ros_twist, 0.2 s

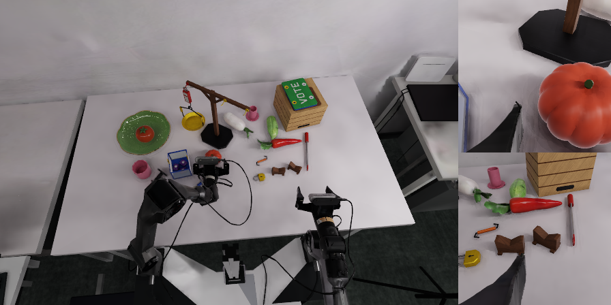R 171 -308 132, 93 -5 -36, -7 -100 -3, 99. L 374 60 33, 87 -6 -48, -8 -100 -2, 98. Camera -148 1 1034, 49 -1 -87, -7 -100 -3

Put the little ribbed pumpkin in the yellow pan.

right_twist: {linear: {x: 0.000, y: 0.000, z: 0.000}, angular: {x: 0.00, y: 0.00, z: 0.00}}
right_gripper: {position: 0.099}
left_twist: {linear: {x: 0.027, y: -0.003, z: -0.015}, angular: {x: 0.00, y: 0.00, z: 0.00}}
left_gripper: {position: 0.099}
